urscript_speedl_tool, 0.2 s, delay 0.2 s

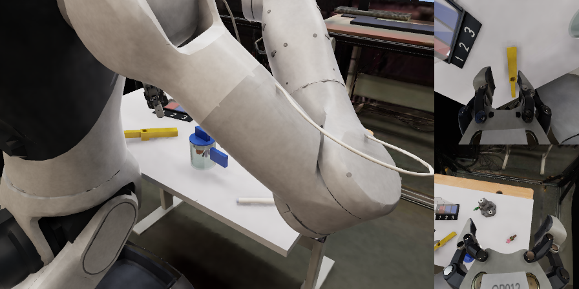R 190 222 746, 38 57 73, 89 0 -46, 126. L -162 416 854, 19 98 5, 22 0 -98, 49. Camera 490, 0 53 85, 100 0 0

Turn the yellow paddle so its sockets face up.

speedl(in_tool([0.000, 0.000, 0.000, 0.00, 0.00, 0.00]), a=5) # right
rq_move(0) # right
speedl(in_tool([-0.015, 0.022, 0.015, 0.02, 0.06, -0.09]), a=5) # left
rq_move(157) # left
